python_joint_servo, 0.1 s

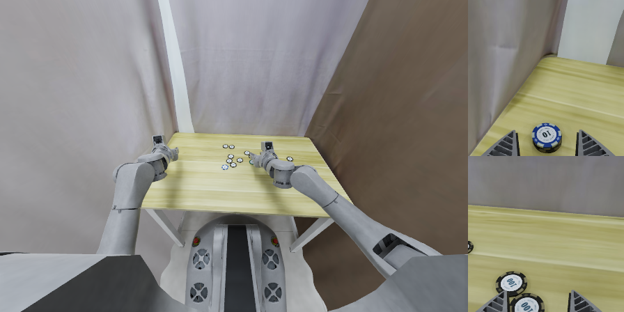R joints -65 -34 -30 -120 53 -38 -43, 479 -112 49, 86 11 -50, 13 -99 0, 51. L joints 77 11 -8 -126 -29 58 28, 469 369 81, 83 26 -50, 30 -96 0, 51. Base. Camera -110 25 571, 74 -1 -68, 0 -100 1
right.servo_j([-1.131, -0.589, -0.521, -2.086, 0.931, -0.657, -0.743])
right.gripper.move(0.051)
left.servo_j([1.344, 0.185, -0.140, -2.202, -0.507, 1.006, 0.495])
left.gripper.move(0.051)
base.move(0.000, 0.000, 0.000)

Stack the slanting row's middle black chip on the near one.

right.servo_j([-1.132, -0.586, -0.530, -2.076, 0.916, -0.648, -0.725])
right.gripper.move(0.052)
left.gripper.move(0.052)
